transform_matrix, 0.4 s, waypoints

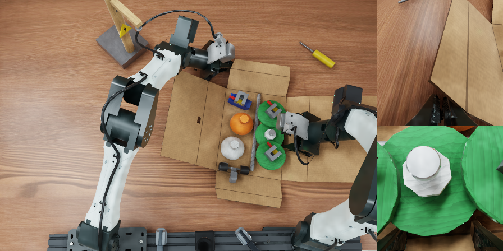R 273 -228 17, 12 59 -80, 98 -19 1, 57. L 490 -87 32, 0 -88 -47, -100 0 0, 0. Camera 20 2 890, 32 4 -95, -1 -100 -5
right matrix: 0.151 0.981 0.120 0.273 0.787 -0.193 0.587 -0.228 0.599 0.006 -0.801 0.017; gripper: 0.057
left matrix: -0.002 -1.000 -0.002 0.490 -0.466 0.003 -0.885 -0.087 0.885 -0.001 -0.466 0.032; gripper: 0.000

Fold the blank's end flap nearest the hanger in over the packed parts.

right matrix: 0.164 0.982 0.098 0.269 0.814 -0.190 0.548 -0.233 0.557 -0.010 -0.831 0.011
left matrix: -0.009 -0.999 -0.031 0.446 -0.446 0.032 -0.894 -0.095 0.895 0.006 -0.446 0.067
